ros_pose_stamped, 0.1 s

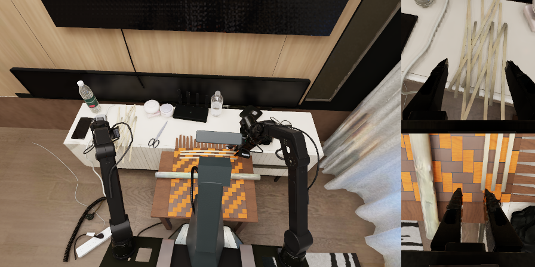R 381 -125 123, -1 38 -92, 100 4 0, 20. L 475 521 141, 83 20 -52, 23 -97 0, 67. Camera -147 26 1049, 56 3 -83, 6 -100 1
right_pose: {position: {x: 0.3810, y: -0.1247, z: 0.1234}, orientation: {x: -0.679, y: -0.708, z: -0.136, w: 0.140}}
right_gripper: {position: 0.0203}
left_pose: {position: {x: 0.4750, y: 0.5206, z: 0.1406}, orientation: {x: -0.867, y: -0.101, z: -0.485, w: 0.058}}
left_gripper: {position: 0.0669}

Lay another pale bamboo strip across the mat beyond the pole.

right_pose: {position: {x: 0.3811, y: -0.1247, z: 0.1234}, orientation: {x: -0.679, y: -0.708, z: -0.136, w: 0.140}}
right_gripper: {position: 0.0298}
left_pose: {position: {x: 0.4534, y: 0.5097, z: 0.1247}, orientation: {x: -0.892, y: -0.096, z: -0.440, w: 0.049}}
left_gripper: {position: 0.0252}
